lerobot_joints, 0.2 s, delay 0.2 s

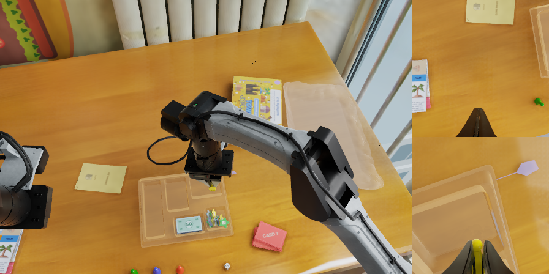R joints 38 144 130 -83 0 61, 360 -33 40, -10 -8 -99, -39 -91 11, 10. L joints 3 78 79 -70 6 17, 295 304 221, 35 -9 -93, -27 -96 0, 0. Camera -34 85 835, 54 -14 -83, -25 -97 0
{"right_j1.pos": 38.0, "right_j2.pos": 143.6, "right_j3.pos": 129.7, "right_j4.pos": -83.2, "right_j5.pos": 0.4, "right_j6.pos": 61.2, "right_grip.pos": 10, "left_j1.pos": 2.8, "left_j2.pos": 78.4, "left_j3.pos": 78.9, "left_j4.pos": -70.4, "left_j5.pos": 6.5, "left_j6.pos": 17.2, "left_grip.pos": 0}

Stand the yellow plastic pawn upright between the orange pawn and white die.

{"right_j1.pos": 42.5, "right_j2.pos": 126.6, "right_j3.pos": 108.5, "right_j4.pos": -68.0, "right_j5.pos": 6.6, "right_j6.pos": 61.3, "right_grip.pos": 0, "left_j1.pos": 2.8, "left_j2.pos": 78.4, "left_j3.pos": 78.9, "left_j4.pos": -70.4, "left_j5.pos": 6.5, "left_j6.pos": 17.2, "left_grip.pos": 0}
